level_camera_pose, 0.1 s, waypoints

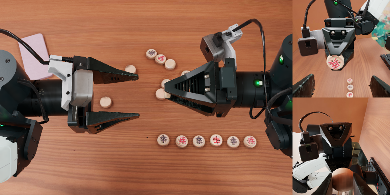R 40 465 243, -100 3 2, 3 99 13, 23. L -27 459 229, 100 -1 2, 2 17 -99, 57. Camera 707, 0 90 44, 100 0 0
R510616311400503502503599513023 L493615307600499502502517401057

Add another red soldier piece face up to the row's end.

R511614309400502500502599513000 L495614308600500500500514401058
